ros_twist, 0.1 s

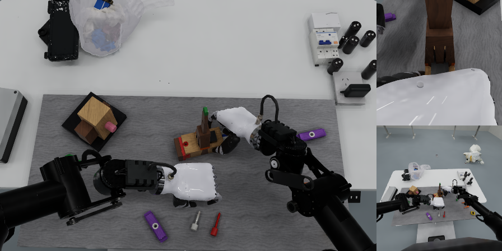R 466 -48 67, -20 74 -65, 97 25 -1, 50, tips -57 106 187, -62 177 204, -63 120 151, -83 124 141, -103 129 132. L 299 -25 89, -40 -20 -90, 18 -97 14, 24, tips 37 114 188, 39 175 198, 43 127 147, 64 131 139, 85 135 132. Camera 150 3 977, 36 1 -93, 2 -100 0

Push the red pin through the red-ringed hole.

right_twist: {linear: {x: 0.000, y: 0.000, z: 0.000}, angular: {x: 0.00, y: 0.00, z: 0.00}}
right_gripper: {position: 0.000}
right_thumb: {thumb_x: 0.000, thumb_y: 0.000, thumb_z: 0.000}
right_index: {index_x: 0.000, index_y: 0.000, index_z: 0.000}
right_middle: {middle_x: 0.000, middle_y: 0.000, middle_z: 0.000}
right_ring: {ring_x: 0.000, ring_y: 0.000, ring_z: 0.000}
right_little: {little_x: 0.000, little_y: 0.000, little_z: 0.000}
left_twist: {linear: {x: -0.061, y: -0.045, z: -0.001}, angular: {x: 0.17, y: -0.20, z: -0.68}}
left_gripper: {position: 0.023}
left_thumb: {thumb_x: 0.000, thumb_y: 0.000, thumb_z: 0.000}
left_index: {index_x: 0.000, index_y: 0.000, index_z: 0.000}
left_middle: {middle_x: 0.000, middle_y: 0.000, middle_z: 0.000}
left_ring: {ring_x: 0.000, ring_y: 0.000, ring_z: 0.000}
left_little: {little_x: 0.000, little_y: 0.000, little_z: 0.000}
